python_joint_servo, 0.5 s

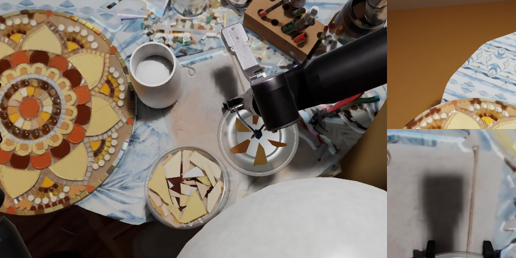R joints 61 57 -105 -120 127 -4 -66, 297 -202 15, 26 -6 -96, -21 -98 0, 52. L joints -16 19 8 -103 -28 60 8, 563 233 178, 79 -12 -60, -14 -99 1, 69. Camera 165 15 1019, 13 -9 -99, -56 -83 0
right.servo_j([1.068, 0.994, -1.840, -2.096, 2.221, -0.065, -1.158])
right.gripper.move(0.052)
left.servo_j([-0.277, 0.329, 0.146, -1.789, -0.493, 1.053, 0.133])
left.gripper.move(0.069)

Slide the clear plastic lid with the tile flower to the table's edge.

right.servo_j([1.084, 0.995, -1.874, -2.111, 2.222, -0.087, -1.152])
